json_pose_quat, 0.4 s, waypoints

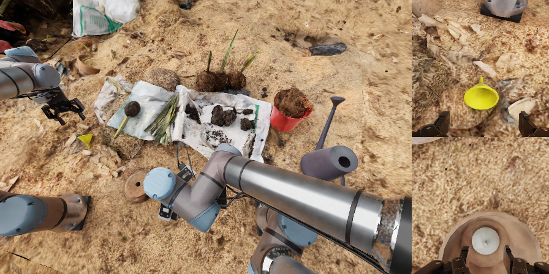R 90 -49 76, 0 -1 -100, -70 -72 1, 49. L 395 485 96, -48 -15 -87, -31 95 0, 88. Camera 46 -163 788, 38 2 -93, 2 -100 -1
{"right": {"position": [0.090, -0.049, 0.076], "rotation": [0.004, 0.926, -0.377, -0.001], "gripper": 0.049}, "left": {"position": [0.395, 0.485, 0.096], "rotation": [0.256, 0.153, -0.954, 0.040], "gripper": 0.088}}

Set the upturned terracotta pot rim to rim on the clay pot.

{"right": {"position": [0.090, -0.048, 0.151], "gripper": 0.051}, "left": {"gripper": 0.087}}
